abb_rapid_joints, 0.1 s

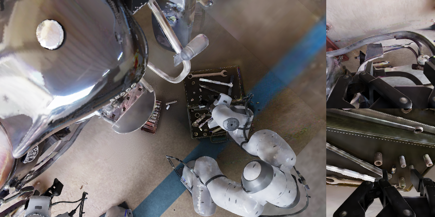R joints -123 25 61 -148 -123 184 66, 350 -524 63, 49 -10 -86, 19 98 0, 46. L joints 4 -62 8 -160 3 126 6, 348 323 367, 47 1 -88, -2 100 0, 88. Camera 314 -201 1399, 8 -6 -100, -50 -87 1
T_ROB_R: MoveAbsJ [-122.7,24.6,61.5,-147.6,-122.6,183.8,66.2], vmax, fine, tool0;
T_ROB_R: g_MoveTo 46.1;
T_ROB_L: MoveAbsJ [4.3,-62.4,7.6,-160.0,3.1,125.7,6.0], vmax, fine, tool0;
T_ROB_L: g_MoveTo 88.5;

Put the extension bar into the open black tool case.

T_ROB_R: MoveAbsJ [-101.4,15.8,44.2,-144.8,-122.2,194.8,61.5], vmax, fine, tool0;
T_ROB_R: g_MoveTo 46.2;
T_ROB_L: g_MoveTo 88.6;
